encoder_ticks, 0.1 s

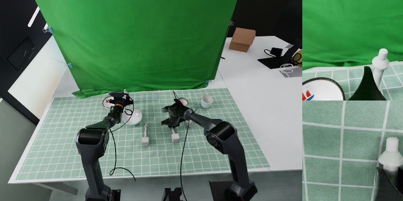R joints 33 126 -95 -3 59 26, 381 -57 21, 7 1 -100, 14 -99 0, 16. L joints -5 114 -64 0 -32 -1, 556 244 139, 96 -9 -28, -10 -100 0, 45. Camera -84 70 855, 64 0 -77, -3 -100 -2
2428,3485,969,2017,2723,2345,16,1986,3350,1318,2049,1689,2040,45

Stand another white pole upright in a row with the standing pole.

2441,3418,1013,1993,2663,2373,10,2010,3281,1356,2060,1745,2029,45
